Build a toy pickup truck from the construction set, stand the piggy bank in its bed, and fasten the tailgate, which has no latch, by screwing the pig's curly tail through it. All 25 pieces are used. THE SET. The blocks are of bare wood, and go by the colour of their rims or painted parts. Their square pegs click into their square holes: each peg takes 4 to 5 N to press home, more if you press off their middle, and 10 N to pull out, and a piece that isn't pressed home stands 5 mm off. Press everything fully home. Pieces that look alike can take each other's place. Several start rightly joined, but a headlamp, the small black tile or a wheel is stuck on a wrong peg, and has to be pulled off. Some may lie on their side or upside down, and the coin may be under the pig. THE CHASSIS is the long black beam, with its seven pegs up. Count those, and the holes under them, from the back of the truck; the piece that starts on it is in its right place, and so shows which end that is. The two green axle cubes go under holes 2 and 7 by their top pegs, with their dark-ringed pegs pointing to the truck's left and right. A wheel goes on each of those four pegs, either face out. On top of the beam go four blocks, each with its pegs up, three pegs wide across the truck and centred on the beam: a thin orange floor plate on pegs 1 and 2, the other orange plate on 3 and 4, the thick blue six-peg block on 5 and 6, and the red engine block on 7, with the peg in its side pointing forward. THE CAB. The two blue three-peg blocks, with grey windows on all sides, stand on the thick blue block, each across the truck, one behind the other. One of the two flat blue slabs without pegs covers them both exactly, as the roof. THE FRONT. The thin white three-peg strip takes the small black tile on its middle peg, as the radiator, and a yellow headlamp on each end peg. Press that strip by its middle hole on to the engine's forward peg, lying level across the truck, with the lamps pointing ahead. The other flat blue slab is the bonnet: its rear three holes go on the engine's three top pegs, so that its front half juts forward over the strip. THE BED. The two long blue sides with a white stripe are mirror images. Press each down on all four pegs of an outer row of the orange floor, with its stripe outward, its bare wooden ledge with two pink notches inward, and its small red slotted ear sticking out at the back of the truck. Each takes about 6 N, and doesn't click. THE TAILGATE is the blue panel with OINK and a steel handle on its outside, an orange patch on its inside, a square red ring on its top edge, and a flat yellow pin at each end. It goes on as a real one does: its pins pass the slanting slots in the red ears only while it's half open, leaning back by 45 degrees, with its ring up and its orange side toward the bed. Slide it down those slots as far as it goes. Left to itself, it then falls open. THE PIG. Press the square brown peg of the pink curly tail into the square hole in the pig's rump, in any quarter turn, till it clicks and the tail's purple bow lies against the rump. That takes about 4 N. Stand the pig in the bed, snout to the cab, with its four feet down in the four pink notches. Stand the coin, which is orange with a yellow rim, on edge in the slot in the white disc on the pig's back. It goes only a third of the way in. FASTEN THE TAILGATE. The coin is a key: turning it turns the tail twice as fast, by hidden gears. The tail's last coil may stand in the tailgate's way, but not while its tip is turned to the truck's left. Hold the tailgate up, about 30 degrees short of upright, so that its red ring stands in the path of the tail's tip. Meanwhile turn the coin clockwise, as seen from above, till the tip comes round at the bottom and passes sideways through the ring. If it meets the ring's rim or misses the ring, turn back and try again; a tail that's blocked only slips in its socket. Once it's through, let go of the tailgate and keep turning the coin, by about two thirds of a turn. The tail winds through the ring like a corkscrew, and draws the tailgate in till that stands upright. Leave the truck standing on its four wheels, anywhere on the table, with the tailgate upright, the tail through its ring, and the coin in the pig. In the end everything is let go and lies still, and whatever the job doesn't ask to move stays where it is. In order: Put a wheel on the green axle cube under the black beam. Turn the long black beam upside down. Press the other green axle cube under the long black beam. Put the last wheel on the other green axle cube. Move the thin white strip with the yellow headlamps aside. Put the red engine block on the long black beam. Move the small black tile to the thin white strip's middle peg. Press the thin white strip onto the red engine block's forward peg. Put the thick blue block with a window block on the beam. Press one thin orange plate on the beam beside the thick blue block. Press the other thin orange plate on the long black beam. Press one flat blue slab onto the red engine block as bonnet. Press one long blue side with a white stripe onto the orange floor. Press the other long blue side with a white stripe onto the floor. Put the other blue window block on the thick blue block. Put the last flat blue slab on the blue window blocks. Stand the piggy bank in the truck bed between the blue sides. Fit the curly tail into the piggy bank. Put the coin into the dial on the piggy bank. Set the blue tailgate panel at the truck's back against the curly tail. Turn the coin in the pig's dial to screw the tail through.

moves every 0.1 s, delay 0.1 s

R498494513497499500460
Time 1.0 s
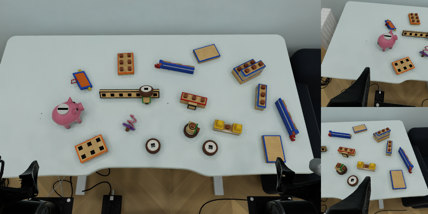C566 R582637277502561579600499499100 L424636274491562578599498513100

R496488527493498500460
R495482537492498500468
R491479542495496501487
R488480544497495501500
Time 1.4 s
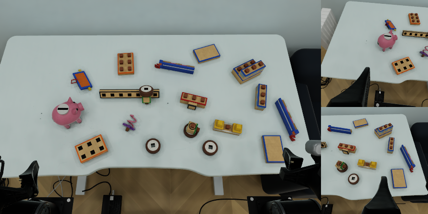C566 R581635284500568573600499501056 L424636274491562578599498513100

R487483542498495502500
R484484542500495502500
R480485542501493504500
R478486541501493505500
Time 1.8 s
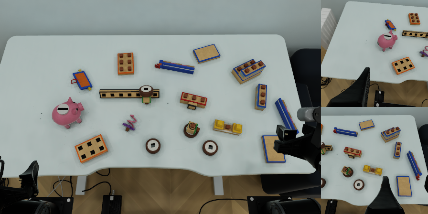C566 R576631298494572569600502507053 L424636274491562578599498513100

R476487540502492505500
R474488540503492505500
R474489539503493505500
R471490538503492506500
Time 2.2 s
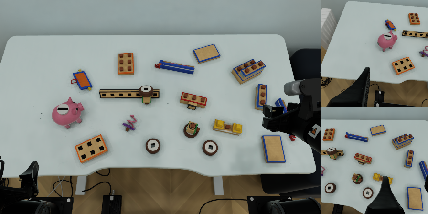C566 R568629310484572567599508515053 L424636274491562578599498513100

R469490537504493506500
R469491535504493506500
R467491535504493507500
R466492535504494508500
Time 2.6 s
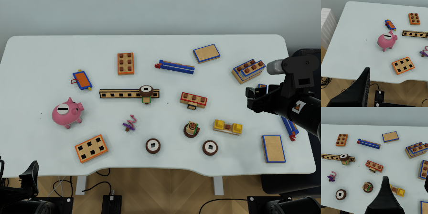C566 R558628320474570566596515523053 L424636274491562578599498513100

R466493533505494507500
R466495532505495507500
R465494532505495507500
R465495531505495507500
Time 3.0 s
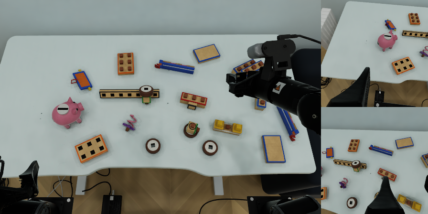C566 R547628329464567565593522529053 L424636274491562578599498513100

R464497530505496507500
R463498530505497507500
R464498529505498507500
R464500528505498506500
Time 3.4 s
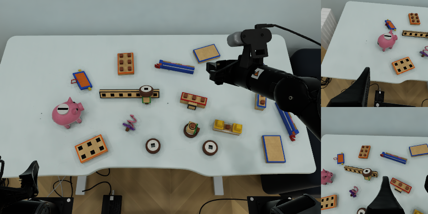C566 R536630337457563565590528533053 L424636274491562578599498513100

R463502527504499506500
R464503525504499506500
R464506524504500505500
R463509523504501505500
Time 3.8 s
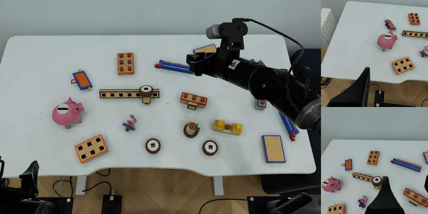C566 R524633344452559565587534535053 L424636274491562578599498513100

R464509522504502504500
R465513520504503504500
R465515519503504504500
R467516517503504503500
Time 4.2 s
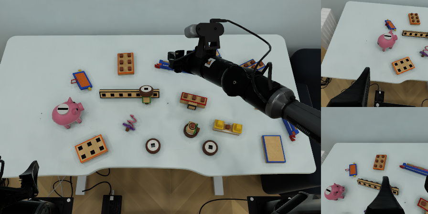C566 R512639349451556567587536534053 L424636274491562578599498513100

R468519514503505501500
R469522512502506500500
R472524510502506498500
R475528507502507497500
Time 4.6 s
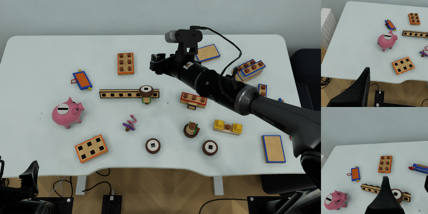C566 R502647352453555569588538530053 L424636274491562578599498513100

R477530504502507496500
R479530502502507496500
R482532499501507494500
R484534497501507493500
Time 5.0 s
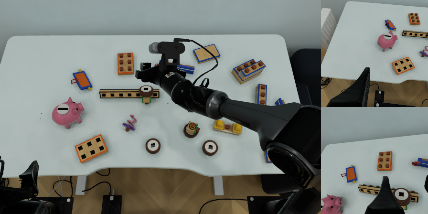C566 R494659352461558572591534523053 L424636274491562578599498513100

R486533495501506492500
R489535492501506491500
R491535490501507491500
R493535489501507490500
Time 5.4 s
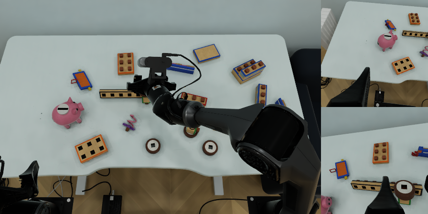C566 R490671349470561573595527517053 L424636274491562578599498513100

R496535487501507489500
R499534486500506489500
R501531486500505489500
R501522490501504492500
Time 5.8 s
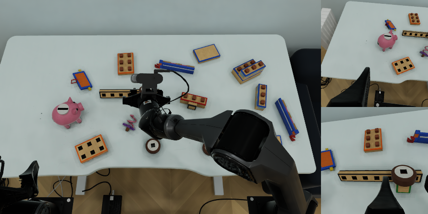C566 R489685343483565574598514510053 L424636274491562578599498513100

R502518495501503493500
R502515498502503494500
R502514499501502494500
R502513499501502494500
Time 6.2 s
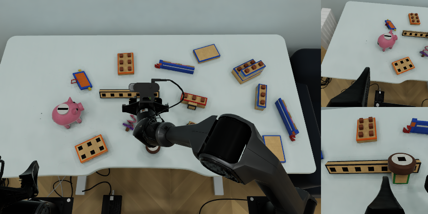C566 R489691341490566574599508506053 L424636274491562578599498513100

R501510500501501495500
R501508500501501496500
R501507500501501497500
R501507500502501497500
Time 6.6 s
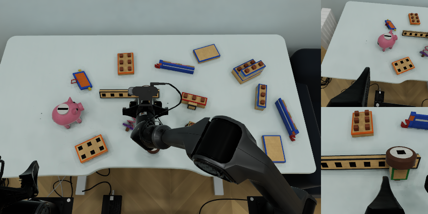C566 R490695340493567574600504505053 L424636274491562578599498513100

R501507500502501496500
R500505500501501497500
hold
hold
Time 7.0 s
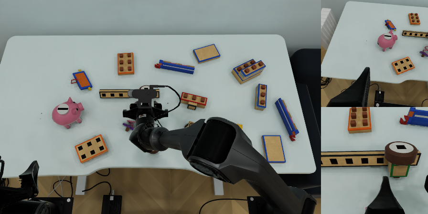C566 R490697339496567574600502504053 L424636274491562578599498513100

R500498502
R500498502
R500499502
hold
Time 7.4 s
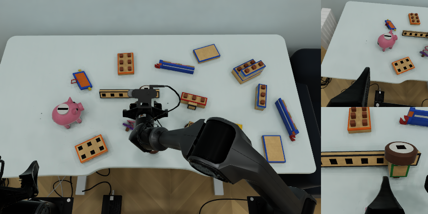C566 R490697340496567574600502504053 L424636274491562578599498513100

hold
R500504506
R500509511
R500508510
R500508512
R500507513
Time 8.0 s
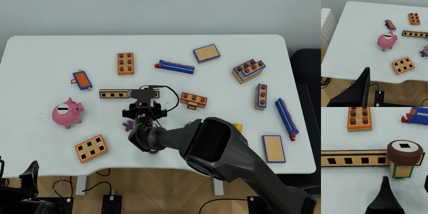C566 R490700341497567574600501504053 L424636274491562578599498513100

R500507514
R500506510
R499505509
R498505508
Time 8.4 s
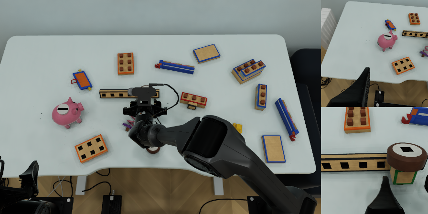C566 R490702344497567575600501503053 L424636274491562578599498513100

R498506509
R499506510
R499506509
R499504507
